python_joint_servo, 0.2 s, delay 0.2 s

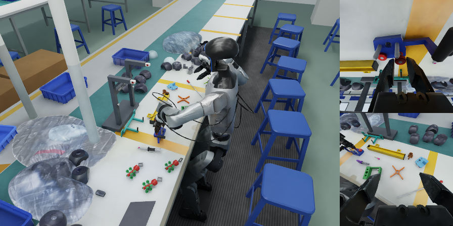R joints 29 -38 -70 -46 34 69 67, 160 -283 176, 74 32 -60, 35 -93 -6, 82. L joints -81 61 -89 -10 37 -26 -58, 285 113 43, 28 -2 -96, 6 100 0, 22. Camera -34 966 893, 22 -75 -63, -96 -28 0
right.servo_j([0.498, -0.670, -1.215, -0.811, 0.595, 1.206, 1.175])
right.gripper.move(0.082)
left.servo_j([-1.414, 1.058, -1.553, -0.181, 0.651, -0.461, -1.007])
left.gripper.move(0.022)

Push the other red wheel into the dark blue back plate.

left.servo_j([-1.423, 1.056, -1.547, -0.179, 0.633, -0.465, -1.015])
left.gripper.move(0.000)
